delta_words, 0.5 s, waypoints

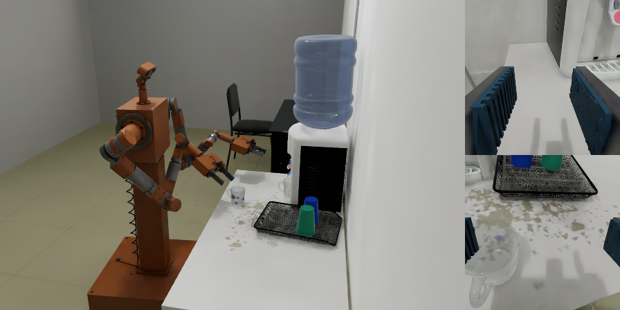R -30 783 1801, 72 49 -49, -48 -15 -86, 88. L 164 771 2152, 90 27 -34, -35 0 -94, 37. Base. Camera 922, 0 34 94, 100 0 0

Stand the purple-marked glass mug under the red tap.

R left 31 down 54 away 78 tipaway 6 ccw 1 tipright 9 L right 0 tipaway 0 close 1 B500500500
